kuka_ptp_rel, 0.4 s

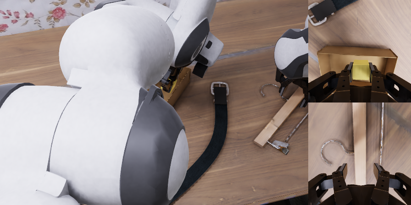R joints -22 23 7 -124 -5 147 -1, 543 -399 60, -1 0 -100, -83 -56 1, 51. L joints -23 36 -8 -92 18 130 46, 624 -78 119, 12 10 -99, -74 67 -2, 27. Camera 20 115 871, 58 -14 -80, -24 -97 0

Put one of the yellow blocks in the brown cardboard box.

L: PTP_REL {A1 0.05, A2 8.59, A3 0.54, A4 10.03, A5 0.60, A6 -0.92, A7 2.05}
L: GRIP(0.4)
